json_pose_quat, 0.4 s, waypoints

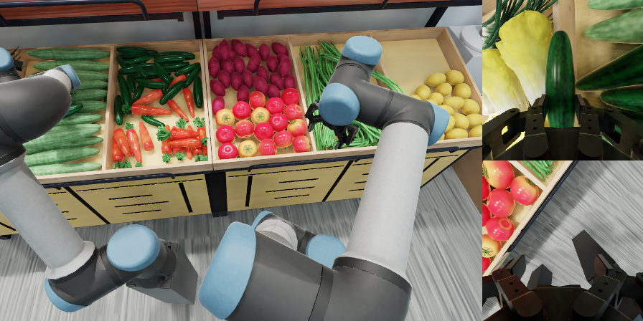R 323 -251 894, -4 0 -100, -66 -75 2, 85. L 525 875 774, 22 58 -78, 19 -81 -55, 34. Camera -171 -18 1539, 53 1 -85, 5 -100 2
{"right": {"position": [0.323, -0.251, 0.894], "rotation": [0.007, 0.936, -0.351, -0.017], "gripper": 0.085}, "left": {"position": [0.525, 0.875, 0.774], "rotation": [0.298, -0.943, -0.059, -0.138], "gripper": 0.034}}

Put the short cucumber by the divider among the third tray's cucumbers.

{"left": {"position": [0.520, 0.875, 0.801], "rotation": [0.308, -0.925, -0.077, -0.210], "gripper": 0.016}}
